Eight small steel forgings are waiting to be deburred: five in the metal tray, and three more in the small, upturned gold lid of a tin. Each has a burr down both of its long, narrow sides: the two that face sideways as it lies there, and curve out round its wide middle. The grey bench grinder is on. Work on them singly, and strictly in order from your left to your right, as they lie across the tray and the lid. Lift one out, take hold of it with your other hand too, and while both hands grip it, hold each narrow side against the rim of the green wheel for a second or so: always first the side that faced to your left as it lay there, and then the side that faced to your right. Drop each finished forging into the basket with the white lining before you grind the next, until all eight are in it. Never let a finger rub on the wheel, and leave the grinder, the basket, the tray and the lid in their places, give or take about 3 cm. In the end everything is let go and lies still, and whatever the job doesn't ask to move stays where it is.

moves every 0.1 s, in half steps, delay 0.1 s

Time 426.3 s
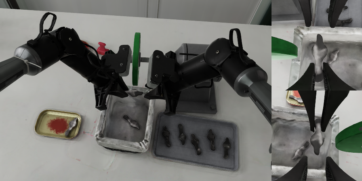C557 R510642342437577514508489599023 L494647344556583500492505400011

L500496500
hold
hold
hold
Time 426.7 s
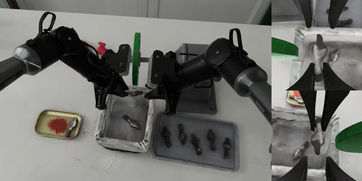C557 R510642342437577514508489599023 L494646344556583500492505400011

hold
hold
hold
hold
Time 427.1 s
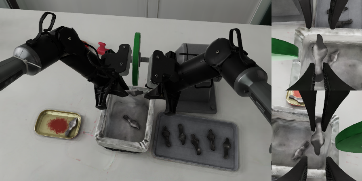C557 R510642342437577514508489599023 L494646344556583500492505400011

hold
hold
hold
hold
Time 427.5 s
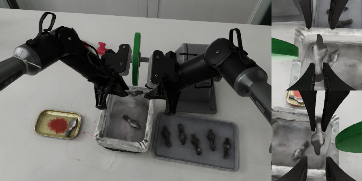C557 R510642342437577514508489599023 L494646344556583500492505400011

hold
hold
hold
hold
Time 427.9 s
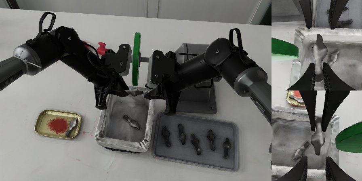C557 R510642342437577514508489599023 L494646344556583500492505400011

hold
hold
hold
hold
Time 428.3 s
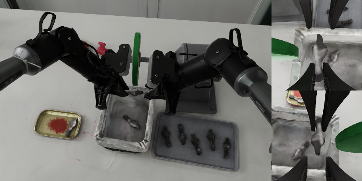C557 R510642342437577514508489599023 L494646344556583500492505400011

hold
hold
hold
hold
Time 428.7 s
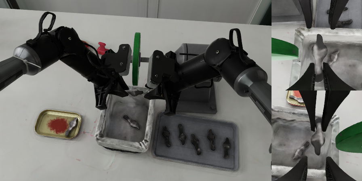C557 R510642342437577514508489599023 L494646344556583500492505400011

hold
hold
hold
hold
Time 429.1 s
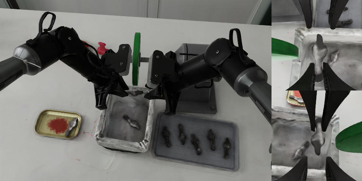C557 R510642342437577514508489599023 L494646344556583500492505400011

hold
hold
hold
hold
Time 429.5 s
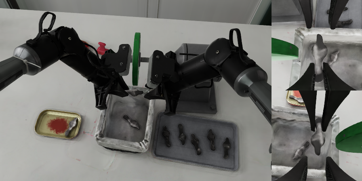C557 R510642342437577514508489599023 L494646344556583500492505400011

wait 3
R492510503502500502500
R484520506504502502500
R484520506506502501500
R485518510508502499500
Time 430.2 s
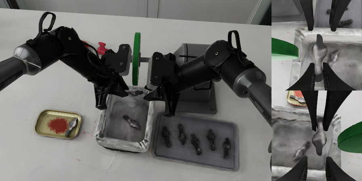C557 R509644342437576513508489599023 L494646344556583500492505400011

R485514510508502499500
R487512509506502501500
R491508507
R494502505
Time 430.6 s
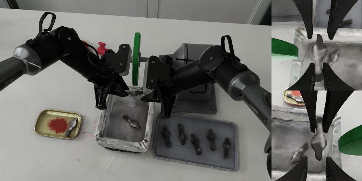C557 R507647343437576515509487599023 L494646344556583500492505400011

R496500504
R496500504
R496498502504500500477
R498498500502500500477
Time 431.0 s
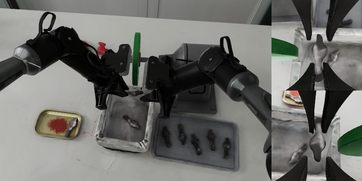C557 R507647343437576516509486599016 L494646344556583500492505400011

R498500500500500500491
R500498500502500500494
R500498500502500500494
R500498500500500500494
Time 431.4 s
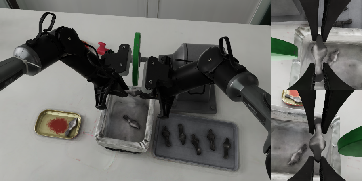C557 R507647343437576517509486599007 L494646344556583500492505400011

R501496506 L503496506498500502490
R501496512498498502494 L503494512498498502490
R501496514 L503494512496498502490
R501498514496496502494 L505496512494496503490
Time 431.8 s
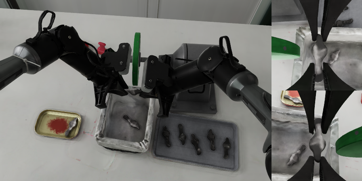C557 R507646344436575517510485598007 L494645345555583500492506401011

R501500512494496503494 L505498512494496503490
R501500508494496503494 L505500508494498503490
R502500504 L504500504
L506502501
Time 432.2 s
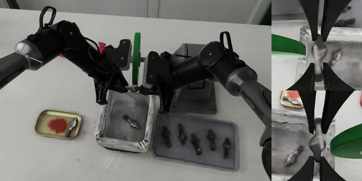C557 R507646346435575515508487599007 L494645347554584500493504400011

L506502499
L504502500
L504502500
L504502500
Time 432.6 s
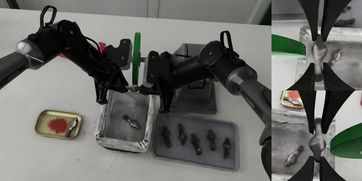C557 R507646346435575515508488599007 L494645347554584499493503400011

hold
hold
hold
hold
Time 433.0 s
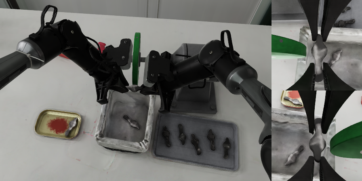C557 R507646346435574514508488599007 L494645347554584499493503400011

hold
hold
hold
hold
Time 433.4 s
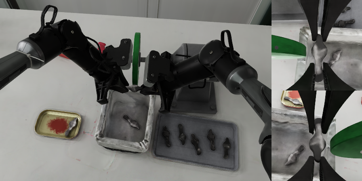C557 R507646346435574514508489599007 L494645347554584499493503400011

hold
hold
hold
hold
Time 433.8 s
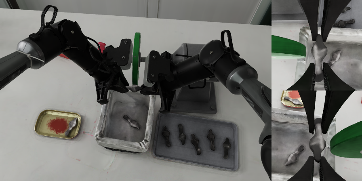C557 R507646346435574514508489599007 L494645347554584499493503400011

hold
hold
R501500508 L503498508
R503500514 L505498514
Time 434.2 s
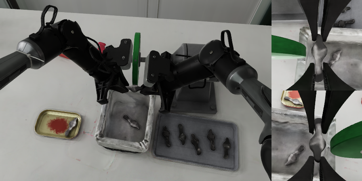C557 R507646346435574514508489599007 L494645347554584499493503400011

R501500514 L503498514
R501500510 L501498510
R499498508 L499498506
R499496506 L498496504
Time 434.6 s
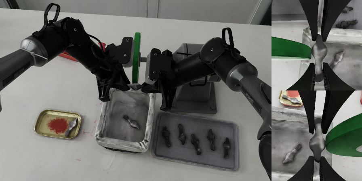C557 R508647348435575513508489599007 L495646349554584498493502400011

R499494508 L498494504
R499494508 L499494506
R499494508 L499496506
R499496508 L498496504
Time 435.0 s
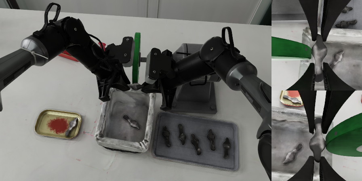C557 R508647348435575512507490599007 L495645349553584498493501400011

R499496506 L498498504
R499496506 L498498504
R499498506 L498498504
R501498506 L498498504
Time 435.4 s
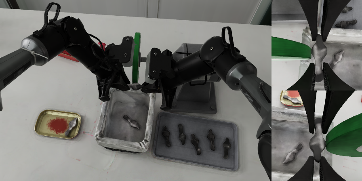C557 R508647348435575512507490599007 L495645349553584497493501400011

R501498506 L498498504
R501496506 L498498504
R501498506 L500498504
R501498506 L500498504
R501498506
R501498506 L500498504
R500498496 L501498494
R499500486 L500500482
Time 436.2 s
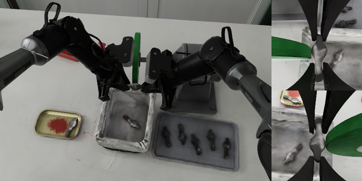C557 R508647348435575512507491599007 L495646349553585497493501400011

R498482476508502499494 L497482472506498499490
R499464466510500499494 L496466464508498499491
R499438468512500499494 L499438466512498497490
R502422476512498497494 L501424472512496499490
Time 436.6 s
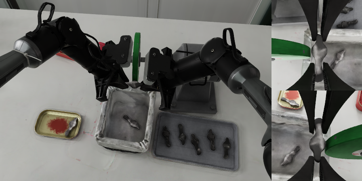C557 R507642347435574518508482598007 L494641348555584503492509401011

R502414498514498495494 L502416496514496499490
R504410518516498494494 L504410516514496499490
R504418540514500495494 L506418540514498499490
R503430552514500495494 L506428554514498499490
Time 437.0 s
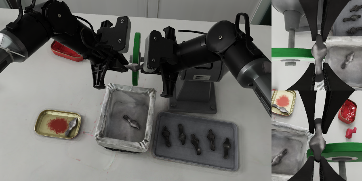C557 R507625352437572529507467594007 L495624352557581516493524403011

R506458562510500495494 L506456562510498497490
R507482564508498495494 L509482563506498497490
R506498558503498494494 L510498555502498500490
R506510560503498494494 L510508559502498500490
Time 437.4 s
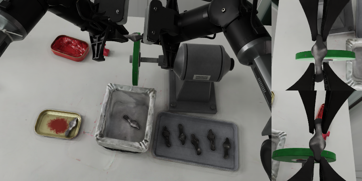C557 R508614365438568539506455589007 L495613365558577527494537407011

R507516566505500493494 L511516563504498500490
R508524557503500494494 L510522555502498500491
R508538557503498494494 L510538557504498498490
R508546556503498494494 L510546555504498498490
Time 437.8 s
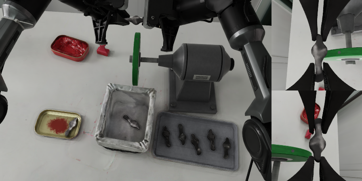C557 R508613378439565545506447585007 L495613378559573533494545411011

R507548552503498494494 L511548549504500498490
R508550537503500494494 L514550537502500498490
R507548527503500494494 L513548527502500500490
R508544519504500496494 L510542519502500500490
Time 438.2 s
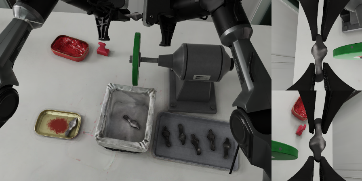C557 R508618387440563548505443582007 L496618387560570538495550414011

R505544514 L509544513
R505544506 L509544505496500500490
R504544500494498497494 L508544499494500499490
R502542496496498496494 L508542495
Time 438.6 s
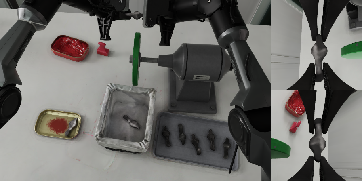C557 R509621390440562551505439579007 L496621391561568541495554416011

R501540494 L507540493494500501490
R501538492 L507538491
R503534490496498496494 L507534489496500500490
R505528489 L507526487
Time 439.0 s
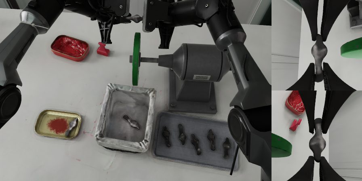C557 R509625392440561552505438578007 L496625392561568542495555417011

R505520487 L507520487494500499490
R503512488 L507512485494500501490
R503512486494498499494 L506512483492500501490
R503512486494498499494 L506512483492500501490
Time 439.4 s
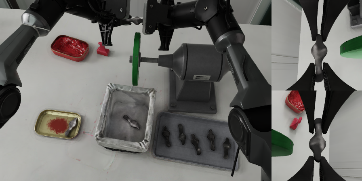C557 R509627392441561552504437578007 L496627392561567542496556417011

R503512486494498499494 L506512483492500501490
R503510488494498499494 L507510485494500501490
R501508490 L505508489
R501506492 L505506491
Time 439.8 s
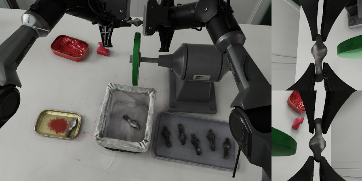C557 R509628391441562551504439579007 L496627391561568541496554416011

R499504494 L506504495
L504502496
hold
hold
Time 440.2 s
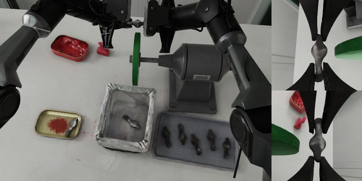C557 R509628390441563550504440580007 L497628390561568540496553416011

hold
hold
hold
hold
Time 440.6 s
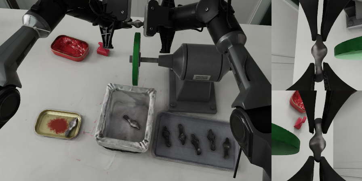C557 R509628390441563550504440580007 L497628390561569540496553415011

hold
hold
hold
hold
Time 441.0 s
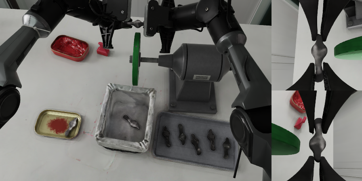C557 R509628390441563550503440580007 L497628390561569540496553415011

hold
hold
hold
hold
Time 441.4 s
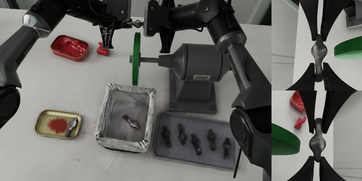C557 R509628390441563550503440580007 L497628390561569540496553415011

hold
hold
hold
hold
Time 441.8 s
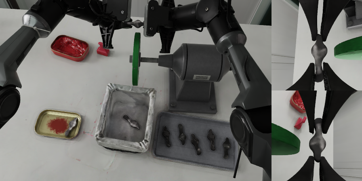C557 R509628390441563550503440580007 L497628390561569540496553416011

hold
hold
hold
hold
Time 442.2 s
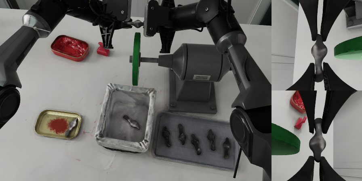C557 R509628390441563550503440580007 L497628390561569540496553416011

hold
hold
hold
hold
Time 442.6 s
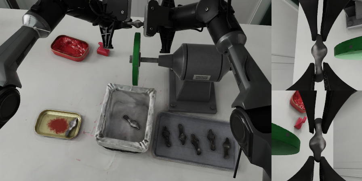C557 R509628390441563550503440580007 L497628390561569540496553416011

hold
hold
hold
hold
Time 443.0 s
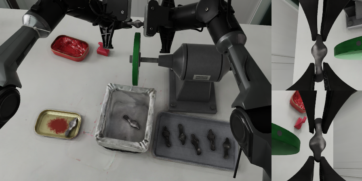C557 R509628390441563550503440580007 L497628390561569540496553416011

hold
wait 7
R501504494 L501504494
R505508487 L505508487
R505510487 L505510487
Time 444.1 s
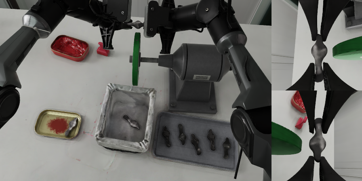C557 R510629389441563550503440580007 L497629389561569540496553415011

R505506491 L503508492
R501504494 L501504494
R500502496 L502502496
L500504498
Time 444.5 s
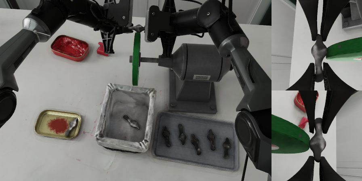C557 R510630387441563550503440580007 L497629387560569540496553415011

R500504500 L500506500
R500506500 L500506500
R500506500 L498506500
R498506500 L498506500
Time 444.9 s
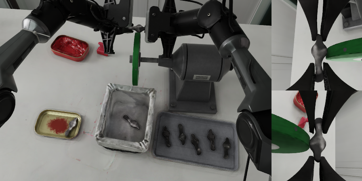C557 R510630387441563551503439579007 L497629387560568541496554416011

R498504498 L500506500
R498504498 L500506498
R500504498 L500506498
R500504498 L500506500
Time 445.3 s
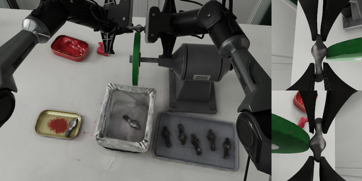C557 R510630387441563551503439579007 L497629387561568541496554416011

R500504498 L500504500
R500504498 L498504500
R500504498 L498504498
R500504496 L500504498
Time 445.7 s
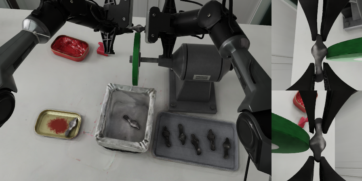C557 R510630387441562551503439579007 L497630387561568541496555416011

R500504496 L498504498
R500504498 L498504498
R498504498 L498504498
R499496508 L499496510
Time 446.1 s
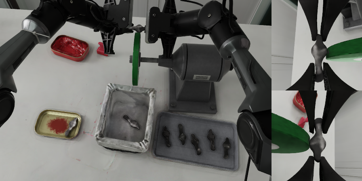C557 R510630387441562551503438579007 L497629387561568541496555416011

R500486518 L500486520
R500480524 L501480526498500500514
R503474528 L501474528502500500512
R501470526 L496464522504498500508
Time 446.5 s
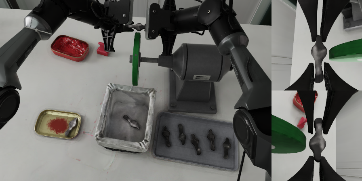C557 R510630389440563549503441581007 L498629388561569538495552415017

R504470524 L481462528506494499500
R506470519506502497494 L464456522504494502500
R506474517506502497494 L451450517504494502500
R516464500 L427464514500488502500
